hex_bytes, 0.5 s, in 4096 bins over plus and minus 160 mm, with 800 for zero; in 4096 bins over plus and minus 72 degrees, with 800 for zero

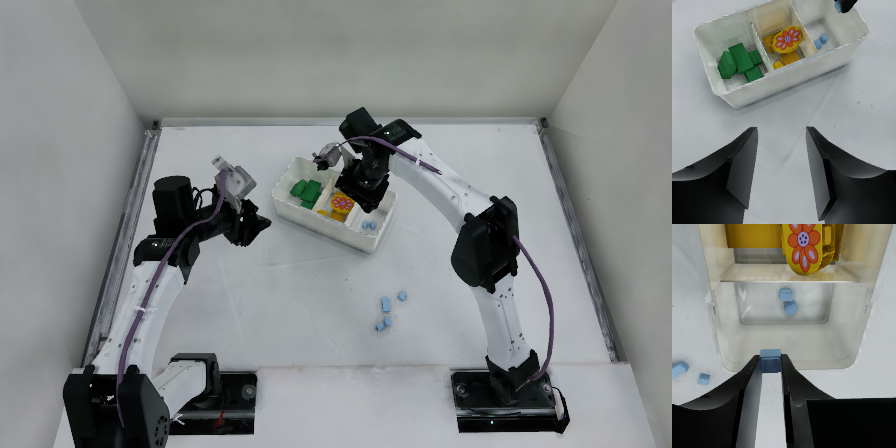R 69 832 553, -26 95 15, 40 -4 91, 15. L -155 751 476, 70 36 62, 67 -2 -74, 41. Camera 969, 0 86 52, 100 0 0

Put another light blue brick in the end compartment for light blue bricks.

6DB83FBD38077EC810FFF800800800800800800939
